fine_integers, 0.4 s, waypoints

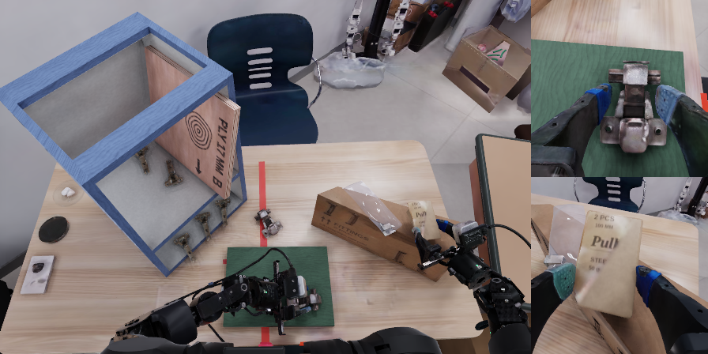R 309 -370 184, 89 34 -32, 35 -94 -2, 52. L 183 -95 51, 4 -83 -56, -100 -5 0, 41. Camera -2 1 925, 52 0 -85, -2 -100 -1
30879,-36996,18440,-23440,-4082,-16817,5193,18271,-9540,5122,16771,-15993,8847,4076

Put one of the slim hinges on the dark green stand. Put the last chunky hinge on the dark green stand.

30927,-37964,15549,-23974,-3958,-16666,1721,18296,-7906,7146,17894,-15204,9425,4154
